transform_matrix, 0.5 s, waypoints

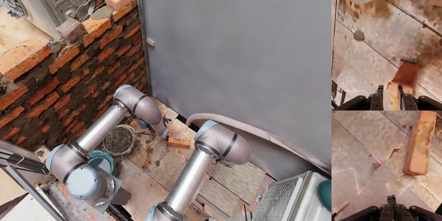R 586 -110 166, -9 13 -99, 83 56 0, 0. L 539 165 137, -23 -54 -81, 85 30 -44, 26. Camera 77 -87 1588, 41 24 -88, 50 -87 0
right matrix: -0.548 0.831 -0.092 0.586 0.821 0.556 0.130 -0.110 0.159 -0.005 -0.987 0.166; gripper: 0.000
left matrix: -0.477 0.847 -0.233 0.539 0.790 0.297 -0.537 0.165 -0.386 -0.441 -0.811 0.137; gripper: 0.026

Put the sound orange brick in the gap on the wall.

right matrix: -0.823 0.404 0.400 0.561 0.389 0.913 -0.122 -0.177 -0.414 0.055 -0.908 0.261
left matrix: -0.344 0.933 0.106 0.567 0.800 0.351 -0.487 0.109 -0.492 -0.083 -0.867 0.145; gripper: 0.078
